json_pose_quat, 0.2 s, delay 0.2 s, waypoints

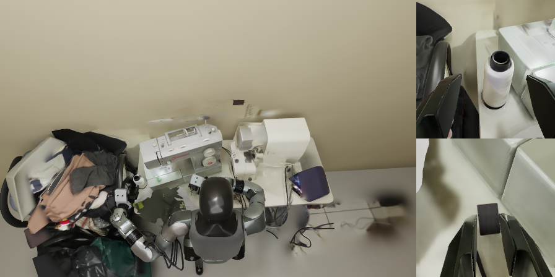R 209 118 65, 19 72 -67, 97 -25 -1, 20. L 172 411 139, 94 -4 -33, -3 -100 2, 60. Camera -132 46 1182, 49 0 -87, 3 -100 2
{"right": {"position": [0.209, 0.118, 0.065], "rotation": [0.250, -0.724, -0.557, -0.320], "gripper": 0.020}, "left": {"position": [0.172, 0.411, 0.139], "rotation": [0.016, 0.816, -0.008, 0.578], "gripper": 0.060}}

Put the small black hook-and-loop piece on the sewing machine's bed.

{"right": {"position": [0.237, 0.192, 0.120], "rotation": [0.303, -0.690, -0.527, -0.392], "gripper": 0.014}, "left": {"rotation": [0.016, 0.817, -0.009, 0.576], "gripper": 0.061}}
